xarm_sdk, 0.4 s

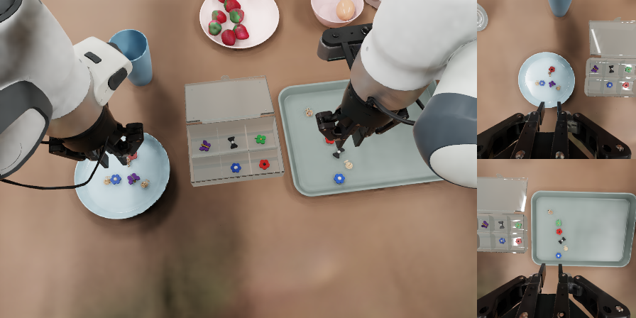R 351 -134 160, 0 0 -100, 2 -100 0, 26. L 365 250 162, 1 0 -100, 2 -100 0, 26. Camera 110 74 750, 36 -4 -93, -13 -99 -1
right.set_servo_cartesian([350.9, -134.4, 160.2, 179.9, 0.2, 1.2])
right.set_gripper_position(248)
left.set_servo_cartesian([365.4, 249.9, 162.3, 179.7, -0.5, 0.9])
left.set_gripper_position(250)

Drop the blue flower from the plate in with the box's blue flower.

right.set_servo_cartesian([358.0, -136.3, 159.6, 179.9, 0.1, 1.3])
right.set_gripper_position(252)
left.set_servo_cartesian([365.7, 253.0, 161.7, 180.0, 0.3, 5.3])
left.set_gripper_position(362)
